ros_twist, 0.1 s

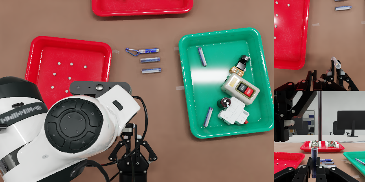R 306 7 124, 100 -1 -1, -1 -100 -1, 13. L 306 66 183, -1 0 -100, -3 -100 0, 8. Camera 307 -18 865, 14 2 -99, -2 -100 -2

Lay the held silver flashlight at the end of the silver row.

right_twist: {linear: {x: -0.001, y: 0.004, z: 0.001}, angular: {x: 0.00, y: 0.00, z: 0.00}}
right_gripper: {position: 0.000}
left_twist: {linear: {x: 0.000, y: -0.008, z: -0.021}, angular: {x: 0.00, y: 0.00, z: 0.00}}
left_gripper: {position: 0.000}
